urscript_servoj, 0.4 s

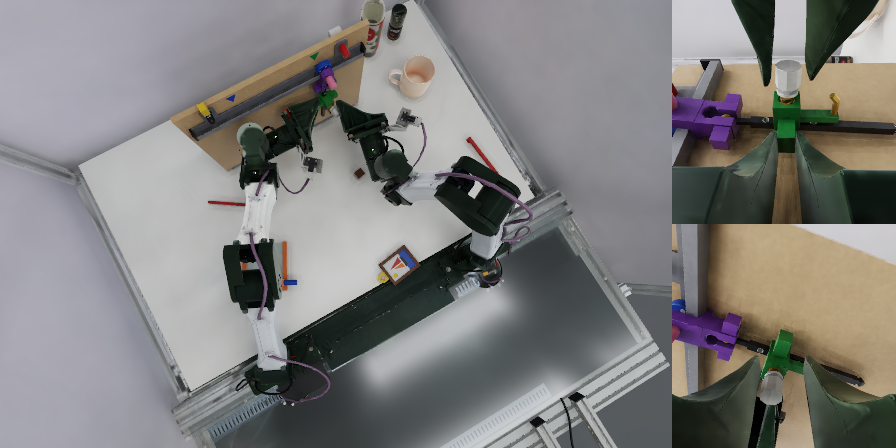R joints 26 117 46 83 35 66, 486 -153 180, 97 -18 19, 13 -31 -94, 36. L joints -25 142 106 37 66 89, 518 -93 181, -1 -100 0, 0 0 -100, 14. Camera 166 55 958, 10 -6 -99, -49 -87 1
servoj([0.4494, 2.0353, 0.8021, 1.4474, 0.6135, 1.1594]) # right
rq_move(149) # right
servoj([-0.4448, 2.4755, 1.8426, 0.6425, 1.1476, 1.5548]) # left
rq_move(214) # left

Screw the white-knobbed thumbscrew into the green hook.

servoj([0.4639, 2.0608, 0.7918, 1.5041, 0.5458, 1.1351]) # right
rq_move(143) # right
servoj([-0.4563, 2.4711, 1.8304, 0.6501, 1.1237, 1.5540]) # left
rq_move(255) # left
